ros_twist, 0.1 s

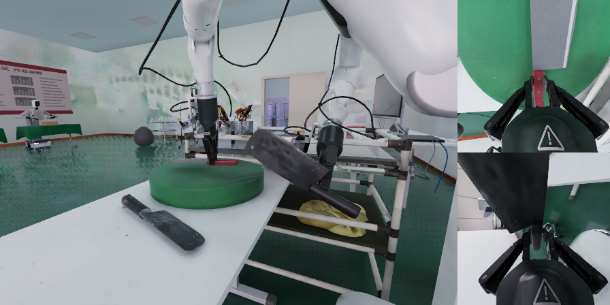R 3 166 111, -11 86 -49, 30 -45 -84, 31. L 421 84 122, 6 -18 -98, 33 -92 19, 29. Camera -98 709 306, 57 -80 -19, -82 -58 -2

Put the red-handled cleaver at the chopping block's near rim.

right_twist: {linear: {x: 0.000, y: 0.000, z: 0.000}, angular: {x: 0.00, y: 0.00, z: 0.00}}
right_gripper: {position: 0.000}
left_twist: {linear: {x: -0.004, y: -0.002, z: -0.053}, angular: {x: -0.01, y: -0.01, z: -0.03}}
left_gripper: {position: 0.000}
